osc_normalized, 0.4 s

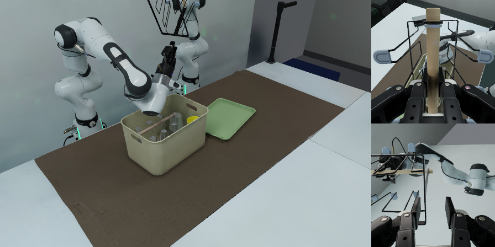R 415 -91 485, -39 72 58, -29 50 -82, 37. L 375 -27 747, 39 -72 -57, -88 -47 -1, 16. Camera 1403 -896 935, -61 55 -57, 67 75 0

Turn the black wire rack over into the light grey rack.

[0.005, 0.003, 0.001, 0.000, 0.000, 0.000, 0.16, 0.003, -0.002, -0.005, 0.000, 0.000, 0.000, 1.00]
